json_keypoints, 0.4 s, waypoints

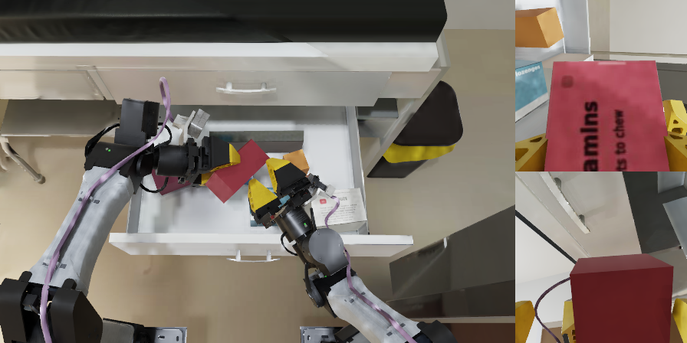R 309 -40 231, 83 54 13, -6 32 -94, 93. L 325 24 240, 5 -93 -35, 1 -35 94, 62. Camera 48 -24 920, 36 -1 -93, 0 -100 1
{"right": {"points": [209.3, -105.1, 215.5, 312.5, -58.4, 284.7, 305.3, -21.6, 177.7]}, "left": {"points": [318.6, 136.6, 281.7, 325.4, 10.1, 277.7, 324.9, 38.8, 201.3]}}

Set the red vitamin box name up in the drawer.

{"right": {"points": [187.7, -133.5, 233.7, 299.6, -80.2, 281.3, 283.8, -68.2, 169.4]}, "left": {"points": [307.5, 143.2, 290.3, 306.7, 29.3, 247.5, 329.5, 47.1, 219.1]}}
